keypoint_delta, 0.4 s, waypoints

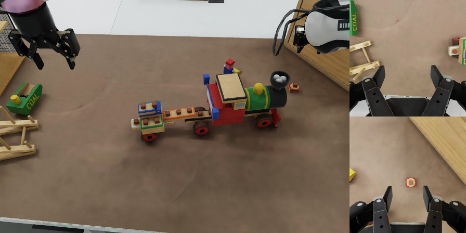R 374 524 643, 4 93 36, 99 1 -15, 53. L -312 450 516, -1 100 0, 100 1 -4, 78. Camera 703, -3 79 61, 100 4 0

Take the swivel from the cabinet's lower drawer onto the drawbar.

R505624491502488527511487524 L500500500496500500505500500
